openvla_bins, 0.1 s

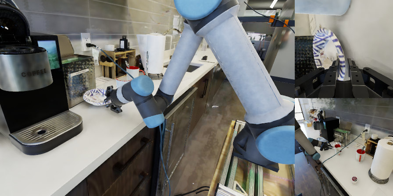R -193 24 777, -63 24 74, 36 93 0, 16. Camera 378, 6 -91 -41

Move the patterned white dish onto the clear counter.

129 127 127 128 128 128 48
